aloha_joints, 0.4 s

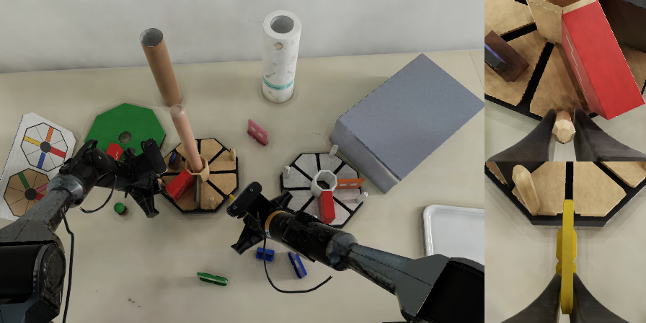R joints 51 105 -52 -8 8 12, 280 10 56, 38 39 -84, 70 -71 -1, 6. L joints -1 110 -62 -35 43 93, 363 212 54, 14 -38 -92, -93 -37 1, 13. Camera 70 22 865, 39 0 -92, -5 -100 -2
[-0.026, 1.922, -1.076, -0.611, 0.743, 1.625, 0.13, 0.891, 1.838, -0.903, -0.140, 0.134, 0.216, 0.06]

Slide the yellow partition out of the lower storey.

[-0.026, 1.922, -1.076, -0.611, 0.743, 1.625, 0.00, 1.038, 1.865, -1.091, 0.118, 0.357, -0.150, 0.00]
